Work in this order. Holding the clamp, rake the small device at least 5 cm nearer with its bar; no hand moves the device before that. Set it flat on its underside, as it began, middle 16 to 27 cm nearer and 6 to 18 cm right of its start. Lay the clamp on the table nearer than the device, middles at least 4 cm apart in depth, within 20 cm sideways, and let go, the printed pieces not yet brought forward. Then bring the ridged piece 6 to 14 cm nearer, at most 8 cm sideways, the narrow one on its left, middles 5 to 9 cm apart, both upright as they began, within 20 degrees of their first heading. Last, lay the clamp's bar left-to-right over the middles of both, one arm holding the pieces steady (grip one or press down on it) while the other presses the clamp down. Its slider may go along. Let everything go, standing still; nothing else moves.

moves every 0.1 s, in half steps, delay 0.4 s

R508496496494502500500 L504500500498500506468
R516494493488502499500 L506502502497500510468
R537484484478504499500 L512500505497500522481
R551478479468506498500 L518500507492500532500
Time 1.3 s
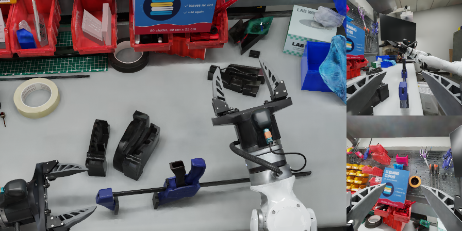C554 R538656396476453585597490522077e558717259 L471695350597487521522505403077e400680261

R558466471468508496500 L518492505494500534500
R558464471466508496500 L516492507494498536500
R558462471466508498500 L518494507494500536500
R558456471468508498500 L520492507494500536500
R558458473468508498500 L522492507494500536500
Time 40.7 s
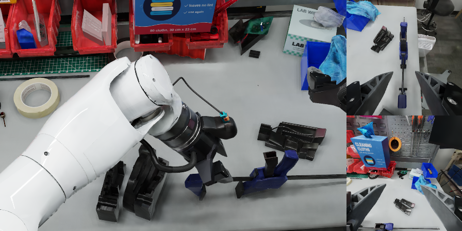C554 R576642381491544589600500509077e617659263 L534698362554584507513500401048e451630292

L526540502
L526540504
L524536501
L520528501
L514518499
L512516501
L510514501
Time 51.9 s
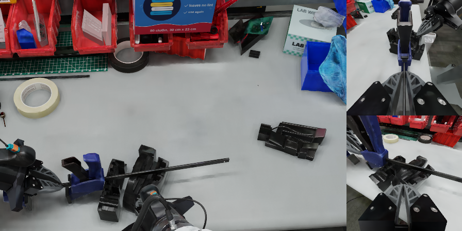C554 R491714355464563569589500546000e594672285 L450712360568571515518503402005e405639275

R501518490 L489528487494500508496
R501518490 L493520490494500506496
R501518490 L494512494494500506496
R501518490 L496508496494502506496
R501518490 L498502498
R501518490 L500504500498500502526
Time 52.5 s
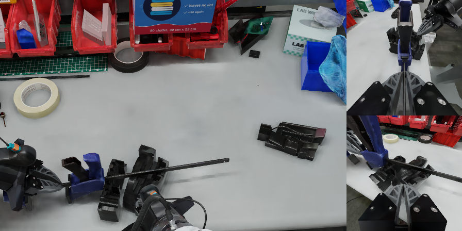C554 R491714355464563569589500546000e594672285 L450712360568572514518502402005e406639275

R501518490 L500506500500500502526
R500504492 L496494498500500502518
R500490494 L490484495
R502470496498498498540 L478460495498500502540
R502452500500498500540 L470444494498498502540
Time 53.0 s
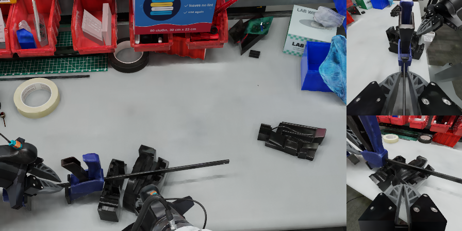C554 R491714355464563569589500546000e594672285 L450712360566574512517500402019e407639277

R513438483502500502540 L468434496500498502533
R524436463502500500540 L466434494500500502514
R520448463502498500532 L472452498502498502505
R514458473504500500516 L482470501
R509478487 L490490497
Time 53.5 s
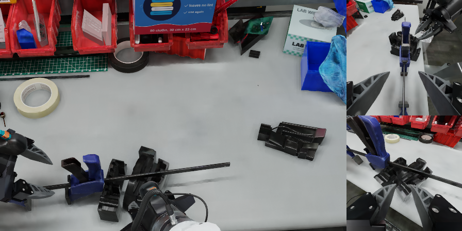C554 R492709353464565567588500547037e595669286 L447702359566574511517499401067e407636275

R500490496 L494502498
R500496502 L496508498
L496508498
L496510498
L496510496
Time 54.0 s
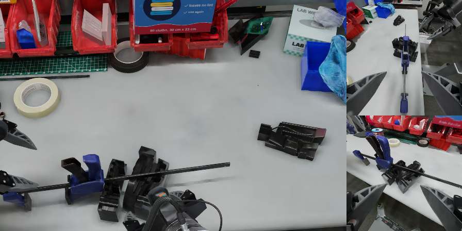C554 R496700346464565567588500547075e599665284 L443691359566574513518501402075e407632274

L496508498
L496506498
L498504500
hold
hold
hold
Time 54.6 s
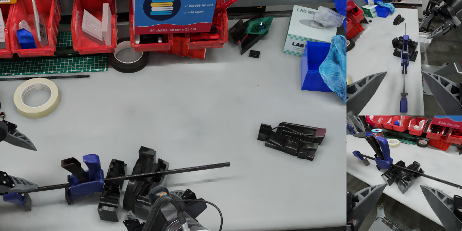C554 R496699346464564568588500547075e599665284 L442692358566574512518501402075e407632274

hold
hold
hold
hold
hold
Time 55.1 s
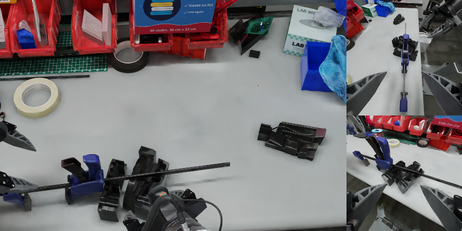C554 R496699346464564568588500547075e599665284 L442692358566574512518500402075e407632274

hold
hold
hold
hold
hold
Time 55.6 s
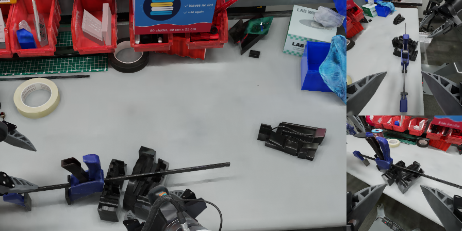C554 R496699346464564568588500547075e599665284 L442692358566574512518500402075e407632274

hold
hold
hold
hold
hold
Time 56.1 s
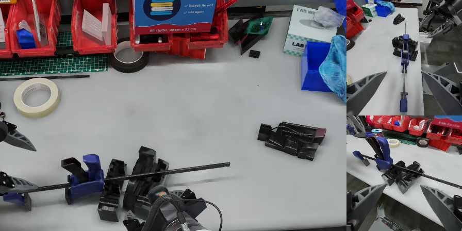C554 R496699346464564568588500547075e599665284 L442692358566574512518500402075e407632274

done
